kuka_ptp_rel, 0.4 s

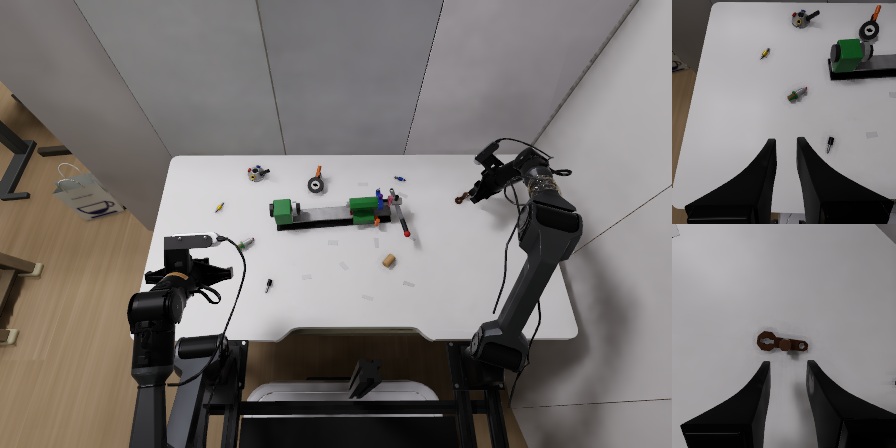R joints -18 128 -95 23 52 -74, 475 -384 65, 25 25 -94, 69 -72 -1, 28. L joints 6 31 -35 -2 57 3, 168 317 258, 64 3 -77, 5 -100 0, 16. Camera -126 32 1012, 46 0 -89, 0 -100 0

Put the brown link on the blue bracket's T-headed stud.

R: PTP_REL {A1 1.83, A2 2.70, A3 1.28, A4 -1.12, A5 -5.94, A6 6.05}
R: GRIP(27.6)
L: GRIP(16.5)
